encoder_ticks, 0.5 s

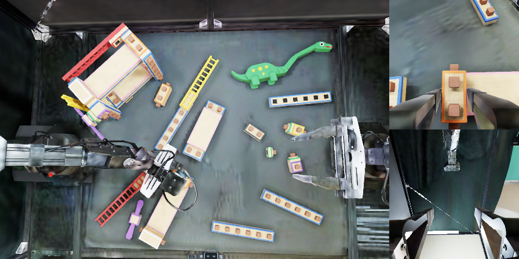R joints -1 -52 63 -1 -24 2, -7 -162 361, -2 98 20, -100 -2 0, 60. L joints -1 -1 46 -56 21 75, -73 95 63, -32 -52 -80, -87 48 4, 31. Camera -6 5 862, 10 6 -99, 0 -100 -6
2041,1456,2768,2031,1777,2071,60,2033,2034,2570,1409,2286,2900,31

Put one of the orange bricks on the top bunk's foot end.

2041,1456,2768,2031,1777,2071,61,1995,2057,2513,1695,2302,2606,0
